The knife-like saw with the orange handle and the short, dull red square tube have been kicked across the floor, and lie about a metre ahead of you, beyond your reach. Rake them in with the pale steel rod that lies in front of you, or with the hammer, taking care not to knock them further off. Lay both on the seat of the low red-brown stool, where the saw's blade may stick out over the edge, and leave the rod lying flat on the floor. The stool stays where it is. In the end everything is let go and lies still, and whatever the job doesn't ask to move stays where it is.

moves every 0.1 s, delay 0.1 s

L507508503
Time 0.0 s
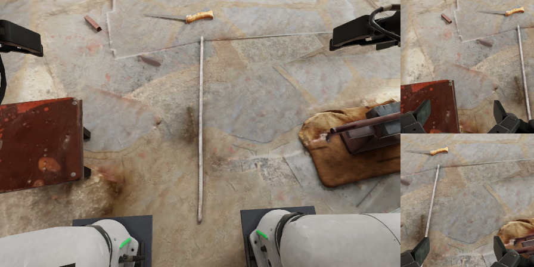C569 R575582328496588548600501505089e570535177 L422583319496588546600503502089e450533171

L515516506499500500500
L529532512497500500489
L537540515496500499489
L542547518495500499482
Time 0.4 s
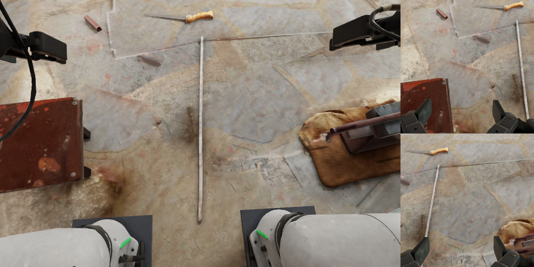C569 R575582328496588548600501505089e570535177 L430592322496590543600503502082e449529175

L543547518495500499491
L543548518493500500484
L543548518493500500492
L542548519493499499485
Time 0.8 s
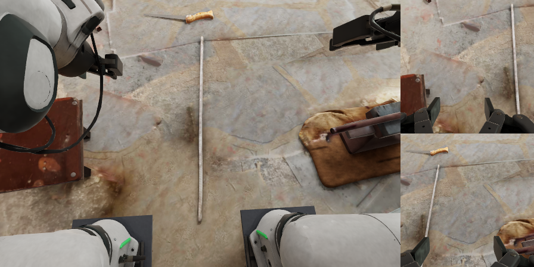C569 R575582328496588548600501505089e570535177 L448613328497594534600503501063e447517193

L542548518493500499491
L542548517492500499485
L541548518492500500492
L539550519492500500491
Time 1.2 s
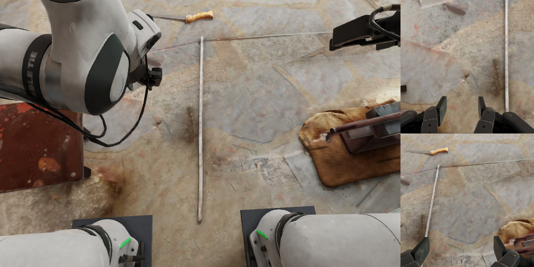C569 R575582328496588548600501505089e570535177 L466634335499597523600501500046e448508223

L539551519492500500500
L538551518493500500500
L537551518493500500500
L536553517493500500500
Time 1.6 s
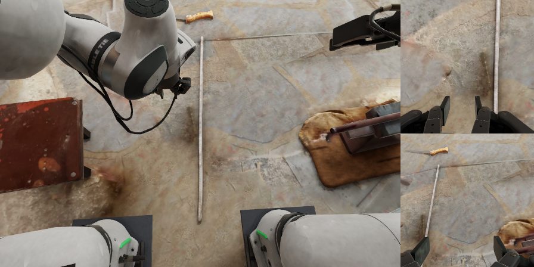C569 R575582328496588548600501505089e570535177 L483656341499599511600501500040e447512257

L535554517494500500500
L534555516495500500500
L532556515496500500500
L527557515
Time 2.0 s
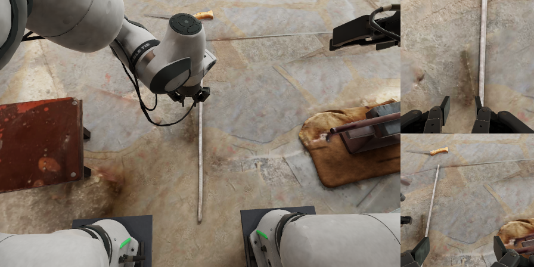C569 R575582328496588548600501505089e570535177 L498680346501600501600499499040e448528285

L525557514499500501500
L519551510
L513544509
L505531507
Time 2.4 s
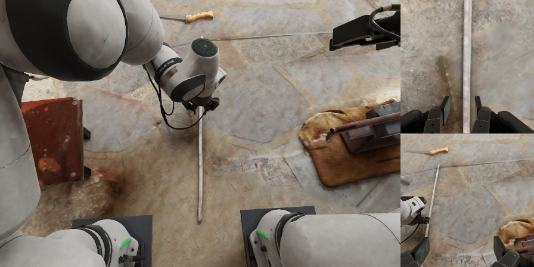C569 R575582328496588548600501505089e570535177 L507703350500600499600500499040e457546299

L502523503
L501510502
L500502502
L500499502
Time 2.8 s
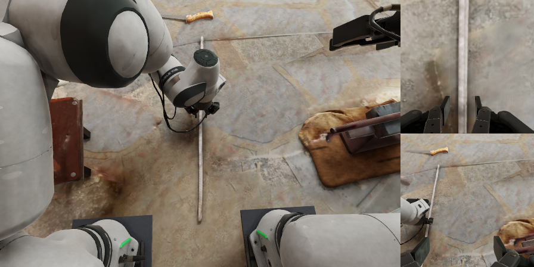C569 R575582328496588548600501505089e570535177 L508712351500600499600500499040e460554302

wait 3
L500503500
L500506500
L500507500
L500507501501500500490
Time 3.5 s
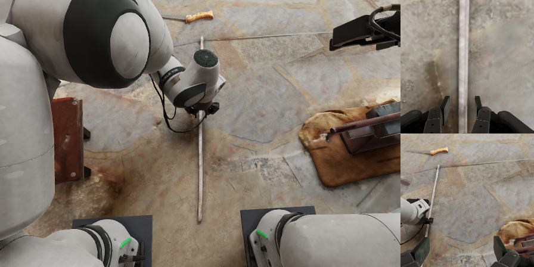C569 R575582328496588548600501505089e570535177 L508713351500600499600500499040e461554302

L500506501501500500490
L501506501500500500492
L501506501
L500506502
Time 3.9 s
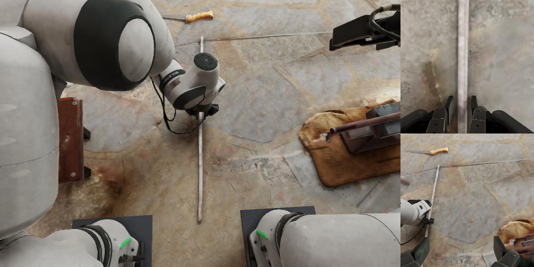C569 R575582328496588548600501505089e570535177 L508715351499600499600501499030e462556303

L500504501
L500504501
L501503501
L501504501
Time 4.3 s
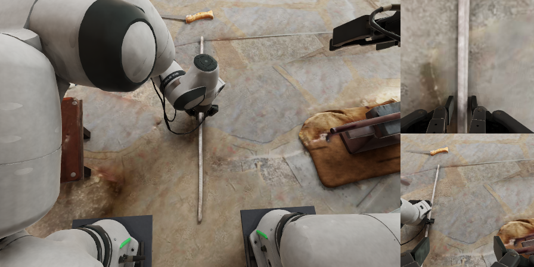C569 R575582328496588548600501505089e570535177 L508717351499600499600501500030e462558304

L500504501
L500503501
L500500500
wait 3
L500500500500500500470
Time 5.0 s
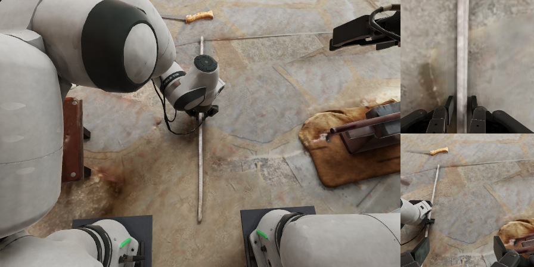C569 R575582328496588548600501505089e570535177 L508718351499600499600501499030e462558304

L500499500500500500470
L500499500500500500473
L500499499500500500483
L500499499500500500486
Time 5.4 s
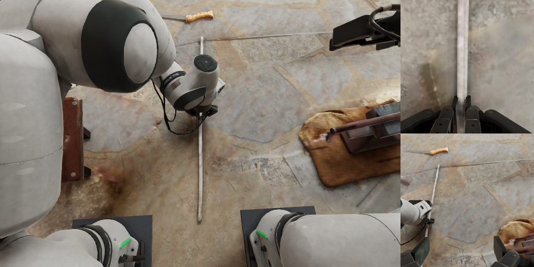C569 R575582328496588548600501505089e570535177 L508717351499600499600501499014e462558304

L500499499500500500486
L501495500498500500486
L501490500
L507488506497502500490
L513489513498503500490
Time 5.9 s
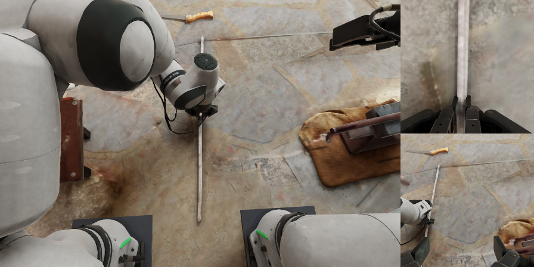C569 R575582328496588548600501505089e570535177 L508716351499600497600501499014e461558304

L521493525499505500490
L524497533500507499490
L524498543500509499490
L522497547500510500490
